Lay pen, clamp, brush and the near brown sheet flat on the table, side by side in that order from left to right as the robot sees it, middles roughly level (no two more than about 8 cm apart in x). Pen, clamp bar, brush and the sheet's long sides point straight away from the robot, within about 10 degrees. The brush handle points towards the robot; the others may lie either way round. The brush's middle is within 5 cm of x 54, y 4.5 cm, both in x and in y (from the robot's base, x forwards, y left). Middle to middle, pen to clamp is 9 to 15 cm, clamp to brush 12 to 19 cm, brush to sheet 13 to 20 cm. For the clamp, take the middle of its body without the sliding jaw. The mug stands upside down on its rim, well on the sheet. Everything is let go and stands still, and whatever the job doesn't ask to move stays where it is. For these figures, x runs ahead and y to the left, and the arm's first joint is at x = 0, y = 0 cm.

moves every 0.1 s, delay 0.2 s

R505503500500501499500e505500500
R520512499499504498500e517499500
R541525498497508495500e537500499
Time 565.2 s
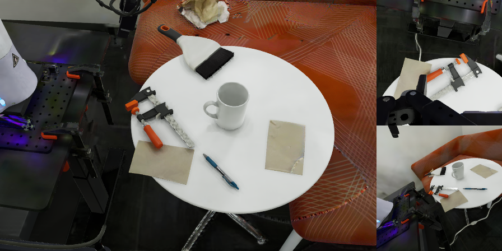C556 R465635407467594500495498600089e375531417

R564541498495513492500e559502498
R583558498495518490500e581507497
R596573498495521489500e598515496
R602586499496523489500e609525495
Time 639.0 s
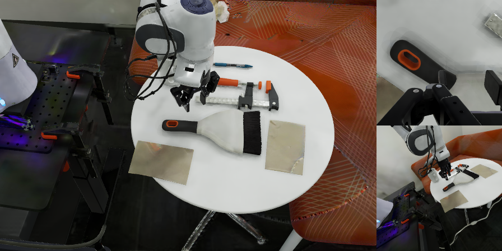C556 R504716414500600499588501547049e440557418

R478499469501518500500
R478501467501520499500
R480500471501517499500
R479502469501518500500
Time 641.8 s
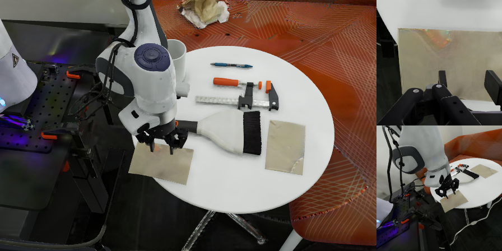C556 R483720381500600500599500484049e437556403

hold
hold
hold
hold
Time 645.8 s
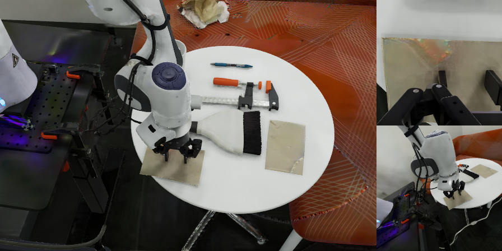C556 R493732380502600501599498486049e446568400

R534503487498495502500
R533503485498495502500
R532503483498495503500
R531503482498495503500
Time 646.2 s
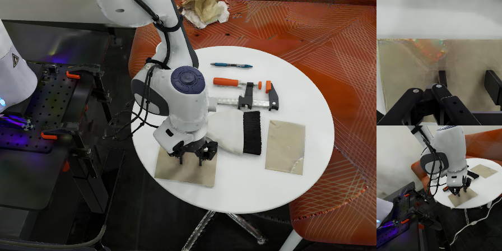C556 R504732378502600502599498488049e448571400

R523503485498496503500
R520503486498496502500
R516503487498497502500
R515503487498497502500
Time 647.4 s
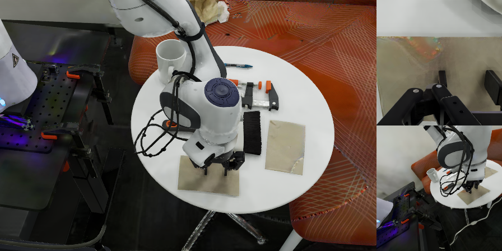C556 R519732371502600502600498493049e451578399

R501503493498498502500
R500503494498498502500
R499503494498498502500
R499503494498498502500
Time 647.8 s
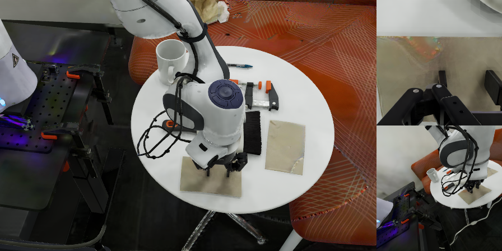C556 R521732370502600502600498493049e452579399

R499503494498498502500
R499503494498498502500
R499503494498498502500
R499503494498498502500
R499503494498498502500
R499503494498498502500
R499503494498498502500
R499503494498498502500
R499493494498498502500
R499484494498498502500
R496465502498498502500
R492448510498498503500
R485435528497497503540
R476427544497497503540
R474442539497499504537
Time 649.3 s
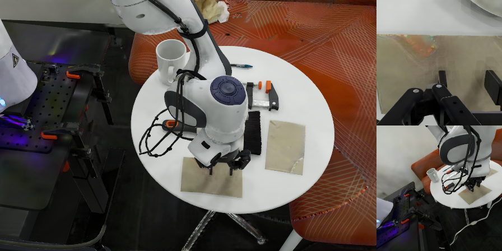C556 R523727370503600502600497495051e450576400

R468444544497500504528
R465444545497500504519
R462441550497500504511
R467451538497500503500
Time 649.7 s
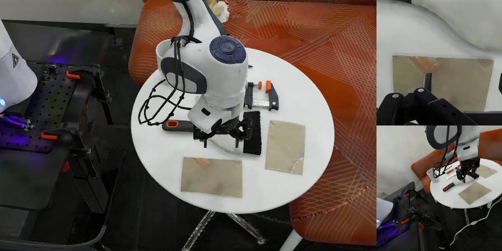C556 R521713383503600500600497498082e444564408

R466448541497500503500
R466456538497501503500
R466462540496501503500
R466466542496501502500
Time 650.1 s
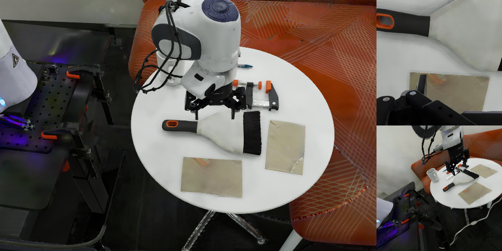C556 R517701396502600499600498501089e436554416

R470474532496501502500
R470479532496501502500
R471484533495501502500
R470486537494501502500
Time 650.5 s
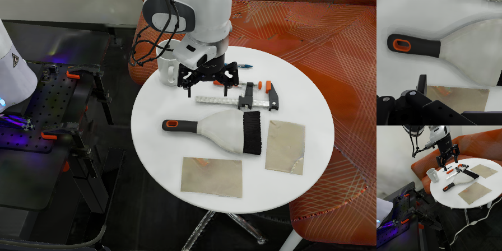C556 R512695408502600497600498502089e429548421

R474487530495502502500
R475488532494502501500
R475488533494501501500
R473488537493501500500
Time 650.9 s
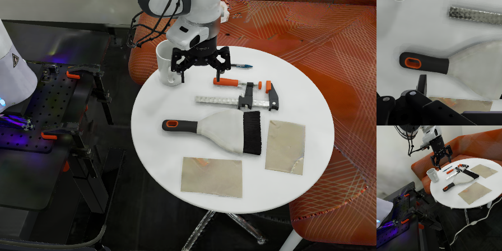C556 R508694420501600494600499503089e426546426

R476488529494501500500
R475488530493502500500
R475488530492502500500
R474489534490502500500
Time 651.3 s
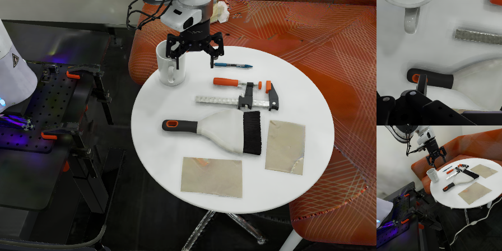C556 R504694431501599489600499505089e423545430

R477489527492501501500
R477489529490501500500
R478490528489501500500
R479490532487502499500
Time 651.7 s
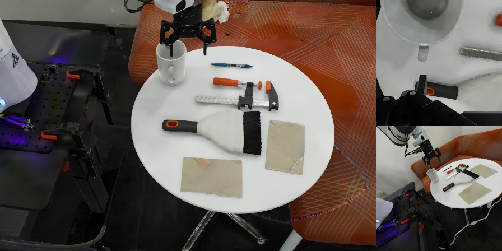C556 R499694443501598483600500506089e421545436

R484490525489502499500
R487492527487502498500
R488494527485501498500
R488497532483501498500
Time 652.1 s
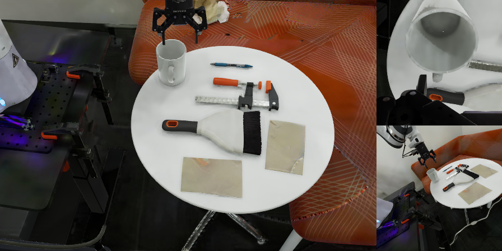C556 R493694454501597475600501507089e418545441

R491498525485501497500
R492501527483501497500
R492503527481501496500
R493504529480501496500
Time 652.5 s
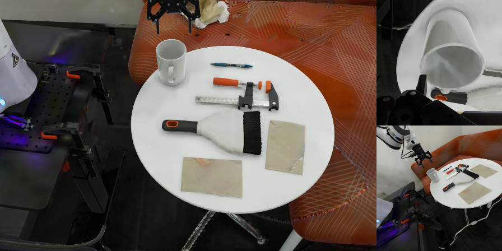C556 R489694465501593464600502508089e417547448

R494509529476500495500
R496514525473500495500
R501521514470500494500
R506527504469500493500
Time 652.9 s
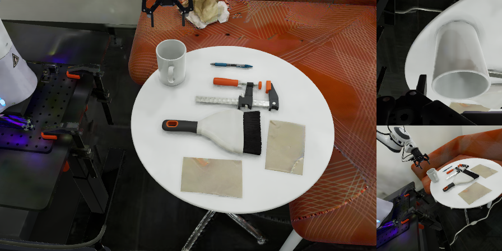C556 R484697474501586448600503508089e418554459

R512531493468500493500
R515531487468500492500
R517530485468500492500e498583550
R519525487470499491500e493582544
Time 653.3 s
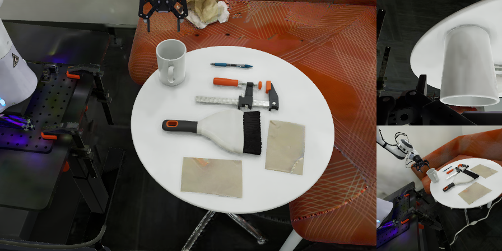C556 R480707476502569427600506508089e419570474

R518515492476498491500
R515510497480499491500
R513504500483500492500
R513499500485501492500
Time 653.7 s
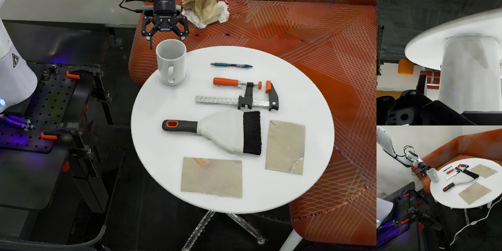C556 R482719471505548412599506508089e420591485

R513497501487500493500e488540513
R512495501489500493500e486535512
R510491503491499494500
R509490504491499494500
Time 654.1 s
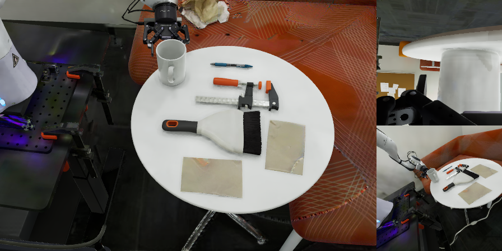C556 R482724469505537407600505507089e420604488

R509489504491499495500
R510489503491499495500
R510490502491499495500
R510488503493499496500e490516505
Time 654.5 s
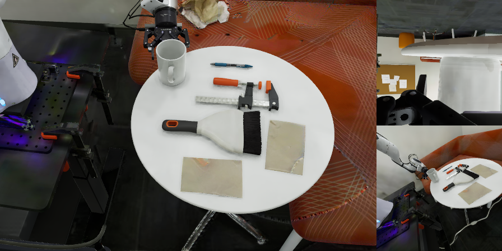C556 R483726468506531405600503507089e418611490

R509486504495499496500e490510505
R509483505496499496500
R508480506496499496500
R508480506497499496500
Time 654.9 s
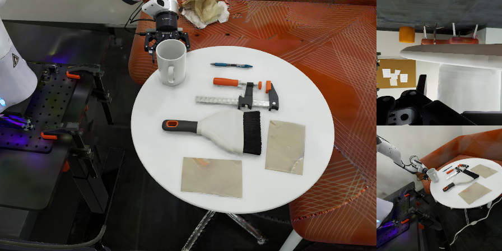C556 R483728467505527404600504507089e417617490

R508480506497499496500
R506483505498499497500
R503489503
R500494501
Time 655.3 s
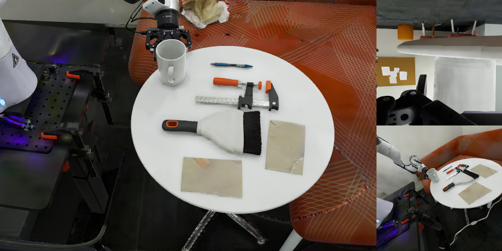C556 R485725468507525404600501507089e416617490

R499497499
R499499498
R499499498
hold
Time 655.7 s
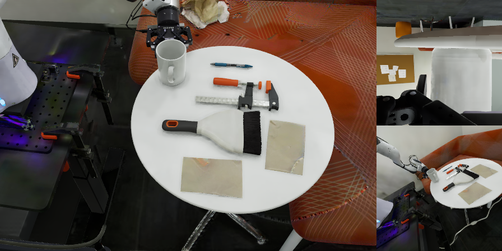C556 R485724469508524403600500508089e415617491

hold
hold
hold
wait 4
R500502501
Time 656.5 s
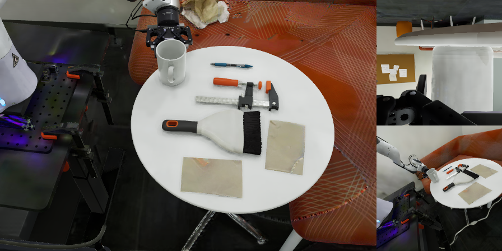C556 R485723469507524403600500508089e415616491

R500503501
R500503501
R500503501
R501502500
hold
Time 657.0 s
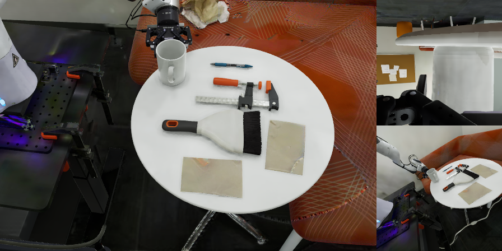C556 R485723469507524403600501508089e415616491

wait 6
R501500495
R503500490
R503499483
R504498479
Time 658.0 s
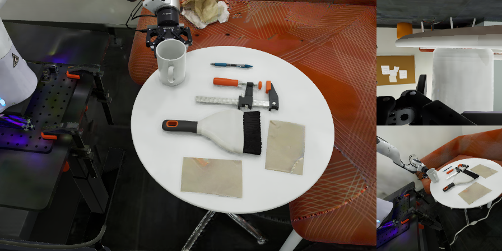C556 R485724468507525403600501508089e416616491

R504496476
R505494476e493491504
R504493482e491494504
R503493485
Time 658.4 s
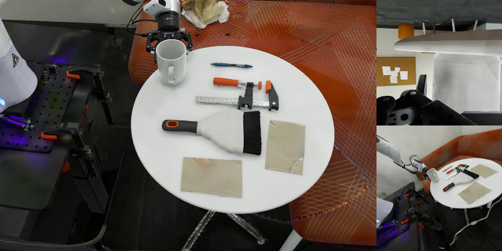C556 R485725463506526404600502507089e416615490

R501493488
R500494489
R500493491
R500493491
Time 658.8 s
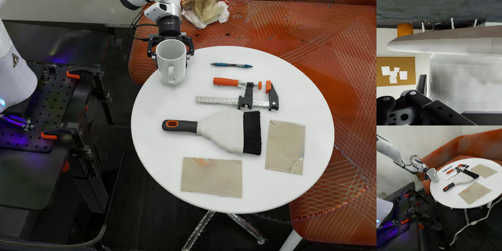C556 R486725458507525403600501507089e416613490

R501493491e487499506
R501493490e487500506
R501493491
R501494494
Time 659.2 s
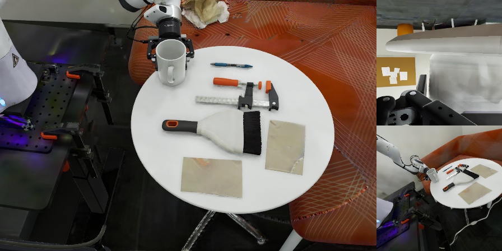C556 R486725455506526404600501507089e416612491

R500495497
R500495498
R501495499
R501495499
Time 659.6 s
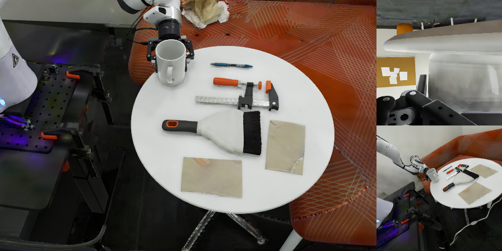C556 R486725454507525404600500507089e414612491

R501495500
R501497500
hold
hold
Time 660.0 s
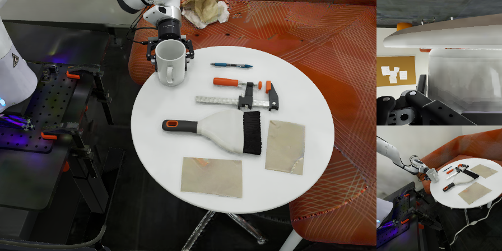C556 R486723454507525403600500507089e413612492

hold
hold
hold
R501501500500500500460
R501501500500500500460
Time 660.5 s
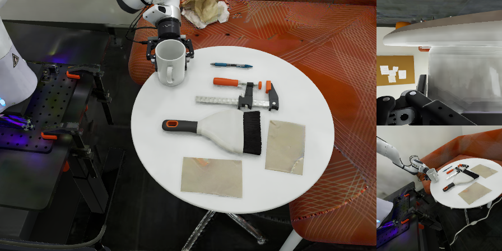C556 R486723454507525403600500508089e412612492

R501501500500500500460
R501501500499500500460
R501501500499500500460
hold
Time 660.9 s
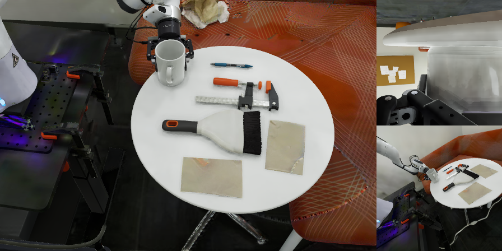C556 R486723454507525403600500508087e412612492

hold
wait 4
R501495500
R501488500
R501476500
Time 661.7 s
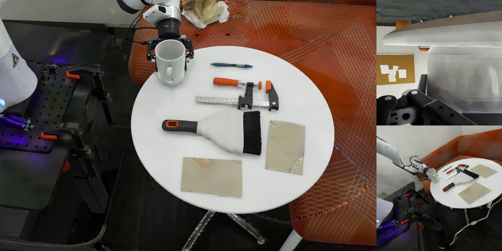C556 R486723453507524403600500508087e412612492

R500464500
R500458500
R497455501
R495461500
R493468499
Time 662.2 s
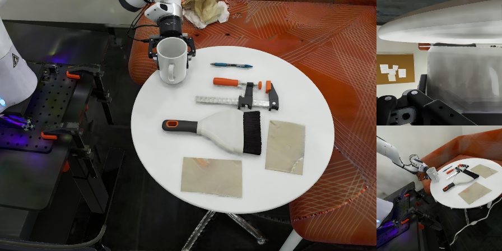C556 R488720454507524403600500508087e412610492

R493475498
R493478497
R494481497
R495485497
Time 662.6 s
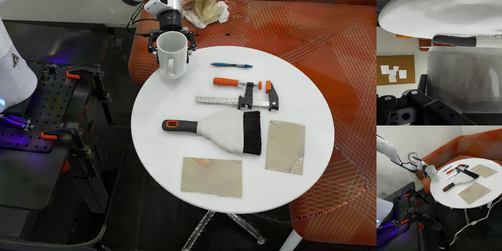C556 R488715454507525403600500508087e411606492

R497491497
R499496497
hold
R501502499
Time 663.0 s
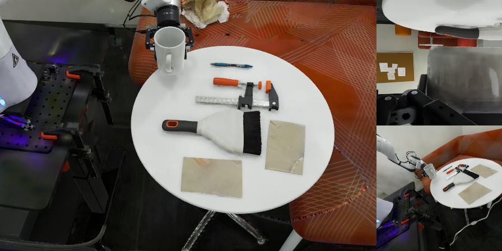C556 R486711454508524403600501508087e410602493

R502504501
R502504501
R502504502
R502504502
R502504502
R502504502
R502504502
R502504501
R502503500
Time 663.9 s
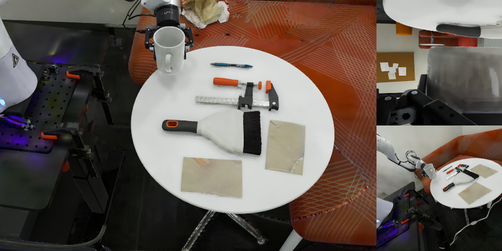C556 R486710453507524403600501508087e410601492

R501503500
hold
hold
hold
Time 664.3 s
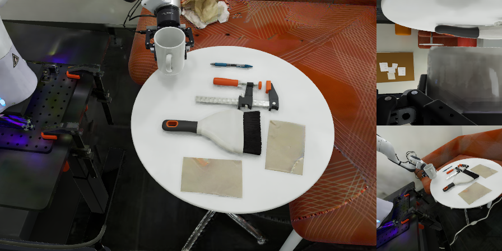C556 R487711454508524403600500508087e410602493

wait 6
R500494495504501500490
R502490489507502499490
R504480478515504499490
R505469468521505499490
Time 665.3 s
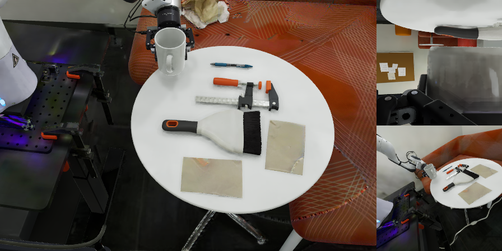C556 R487711453508524403600500508087e410601492

R504460460526507499490
R499456457529508500490
R495456457531507501490
R493458459532506501490
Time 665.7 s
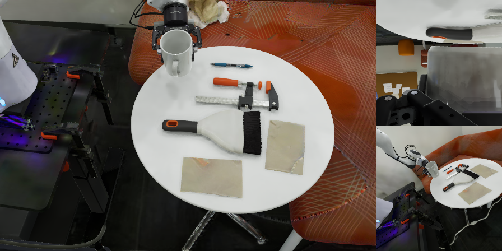C556 R493705446506539408600495504087e412589488

R491459461532505501490
R491461464532504501490
R492462466532504501490
R494463468533503501490
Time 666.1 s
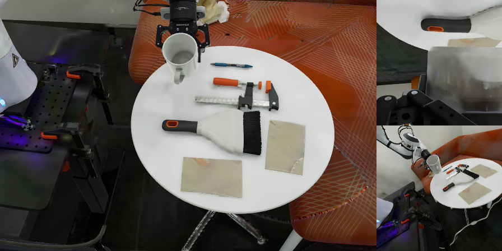C556 R496694433500563422600492494087e414566474

R496464470533503500490
R497464471533503499490
R498467474533503497490
R500470478533503496490
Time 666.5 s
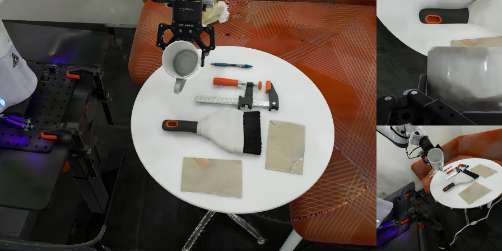C556 R498683420496581442599494485087e414548454

R501475482534503494490
R503479485533503493490
R506484488532503491490
R508487489531503489490
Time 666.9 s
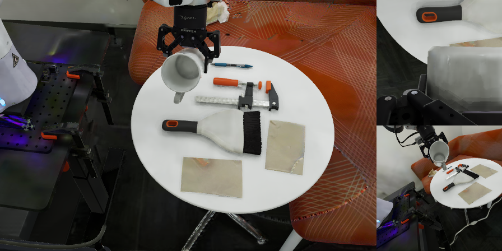C556 R500674409496594467597496478087e410539433

R510492491529504487490
R511496491527504486490
R512501493525504485490
R513505494524505484490
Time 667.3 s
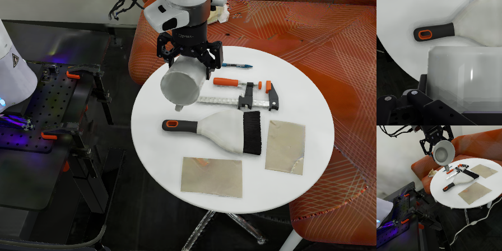C556 R502671403503600497595496470087e407536422

R514508494522505483490
R515511490520506483490
R514514489519506484490
R514515488520506485490
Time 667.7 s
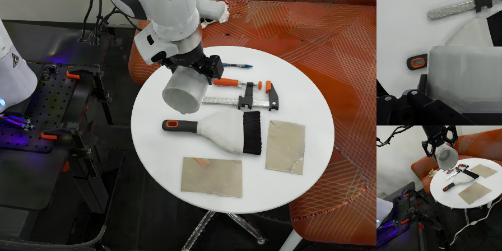C556 R504672402518595524592492463087e408536419

R517513487520507485490
R519513485520507484490
R520513485519508484490
R519514484519508485490
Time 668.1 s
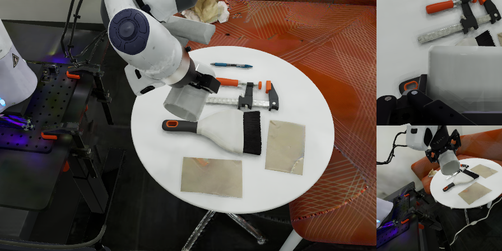C556 R506676401534583544588489454087e414539418

R518516484519508485490
R518517484520508486490
R518518483520509486490
R517519483520509486490
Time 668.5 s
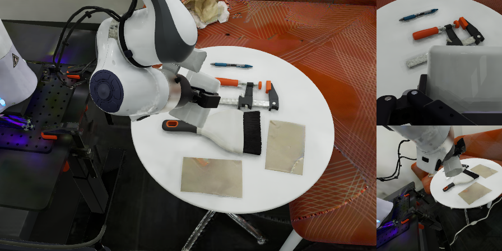C556 R509678399549565559583488445087e424544415

R517520483520509486490
R516521483520509486490e540546465
R516521482520509486490e537549461
R516521482521509486490
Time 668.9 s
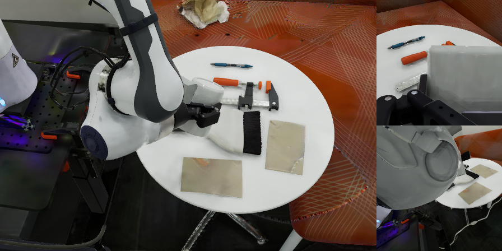C556 R513681396561542567577490436087e436554408

R515521481521509486490
R515523480522509486490
R512528472521507485490
R509533464520505485490
